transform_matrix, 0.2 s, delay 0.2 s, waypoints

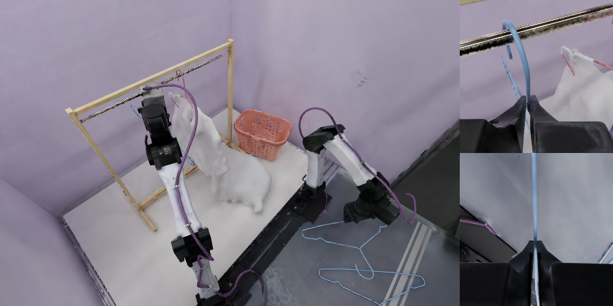R -196 -281 98, -13 -19 -97, -81 58 -1, 3. L 505 84 490, 92 -40 -1, -40 -92 -5, 6. Camera -105 333 990, 44 -46 -77, -72 -70 0
right matrix: -0.568 -0.813 -0.129 -0.196 -0.790 0.583 -0.190 -0.281 0.230 -0.006 -0.973 0.098; gripper: 0.003
left matrix: -0.013 -0.398 0.917 0.505 -0.049 -0.916 -0.398 0.084 0.999 -0.051 -0.008 0.490; gripper: 0.006

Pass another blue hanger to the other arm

right matrix: -0.572 -0.810 -0.131 -0.197 -0.787 0.586 -0.192 -0.282 0.232 -0.007 -0.973 0.098; gripper: 0.000
left matrix: -0.025 -0.401 0.916 0.508 -0.036 -0.915 -0.402 0.082 0.999 -0.043 0.008 0.494; gripper: 0.000
